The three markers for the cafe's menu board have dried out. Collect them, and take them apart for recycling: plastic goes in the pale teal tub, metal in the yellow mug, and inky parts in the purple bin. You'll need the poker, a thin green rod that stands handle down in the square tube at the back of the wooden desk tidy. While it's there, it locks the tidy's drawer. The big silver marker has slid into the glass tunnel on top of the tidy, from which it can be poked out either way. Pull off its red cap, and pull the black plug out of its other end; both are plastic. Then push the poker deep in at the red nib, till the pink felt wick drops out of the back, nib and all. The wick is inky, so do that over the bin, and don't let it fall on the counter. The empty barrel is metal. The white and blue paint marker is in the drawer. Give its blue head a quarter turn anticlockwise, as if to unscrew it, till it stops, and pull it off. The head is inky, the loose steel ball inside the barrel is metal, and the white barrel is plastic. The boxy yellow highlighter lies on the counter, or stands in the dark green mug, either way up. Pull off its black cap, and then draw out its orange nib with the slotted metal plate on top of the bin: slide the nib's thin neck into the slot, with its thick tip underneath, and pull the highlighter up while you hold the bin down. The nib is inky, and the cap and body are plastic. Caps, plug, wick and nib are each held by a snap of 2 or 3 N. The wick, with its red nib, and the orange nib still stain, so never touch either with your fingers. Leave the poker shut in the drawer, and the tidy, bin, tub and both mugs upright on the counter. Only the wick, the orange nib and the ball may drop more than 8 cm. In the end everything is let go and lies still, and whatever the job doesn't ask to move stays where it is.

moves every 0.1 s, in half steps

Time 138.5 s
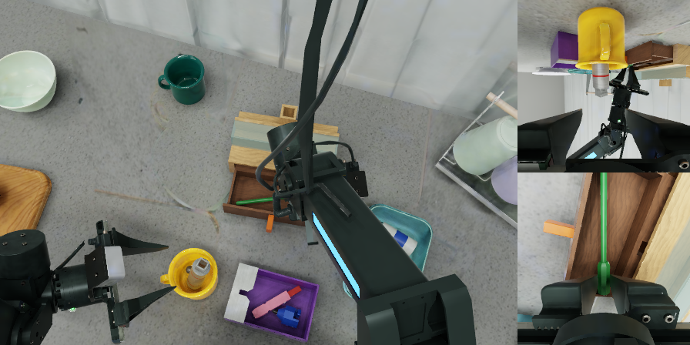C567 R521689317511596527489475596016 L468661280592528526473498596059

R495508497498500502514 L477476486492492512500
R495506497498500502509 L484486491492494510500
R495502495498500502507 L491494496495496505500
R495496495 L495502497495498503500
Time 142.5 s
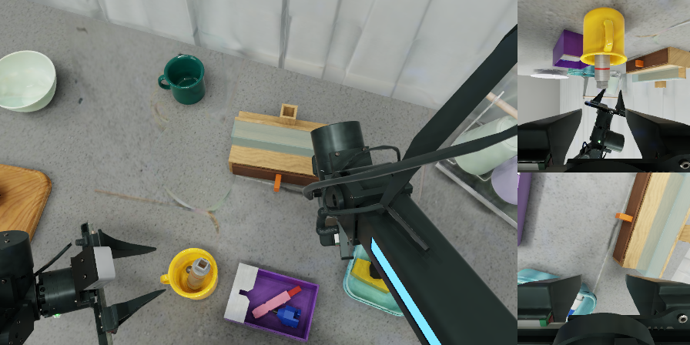C567 R530668308504595531491470595059 L466658278590533528470500595059

R504486491
R504488491
R504486491
R503488493
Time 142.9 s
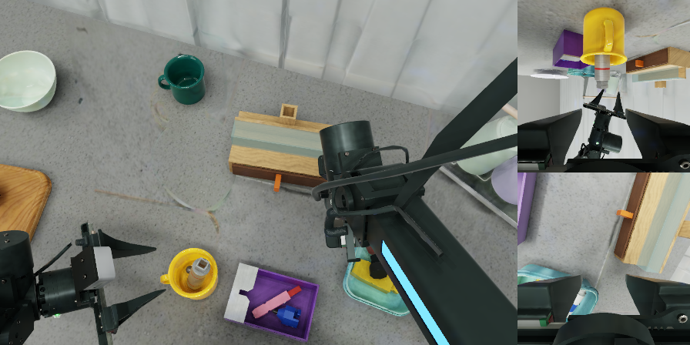C567 R531666306504595531492470595059 L466658278590533528470500595059

R501492496
R499496494
R497496496
R496494499
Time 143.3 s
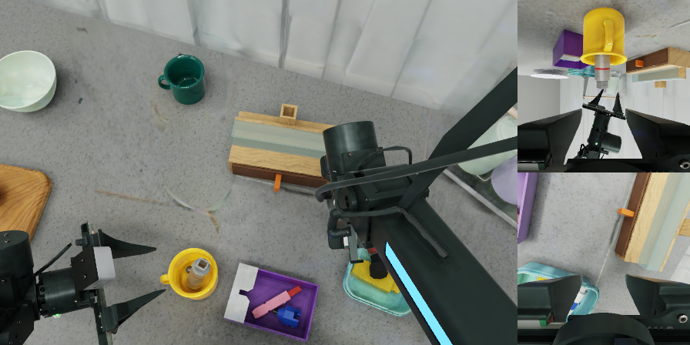C567 R532666306504595530491470595059 L466658278590533528470500595059

R496496499
R496496499
R496496501
hold
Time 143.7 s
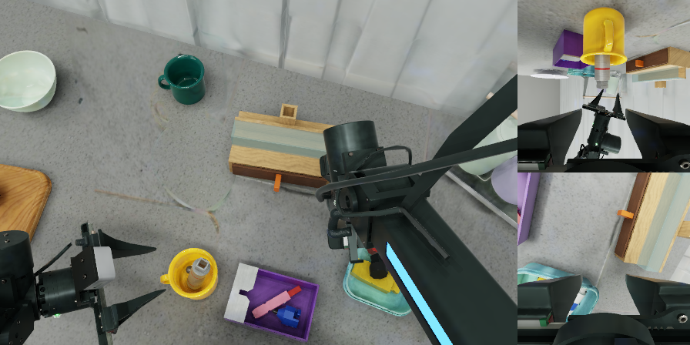C567 R531665306502595530491470595059 L466658278590533528470500595059

hold
hold
hold
hold
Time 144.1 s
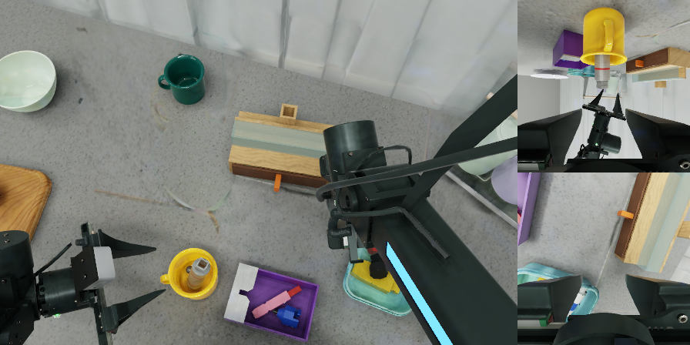C567 R531665306502595530491470595059 L466658278590533528470500595059

hold
hold
hold
hold
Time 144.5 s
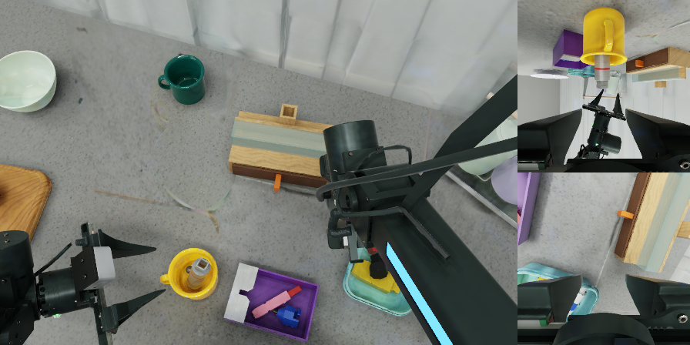C567 R531665306502595530491470595059 L466658278590533528470500595059

hold
hold
hold
hold
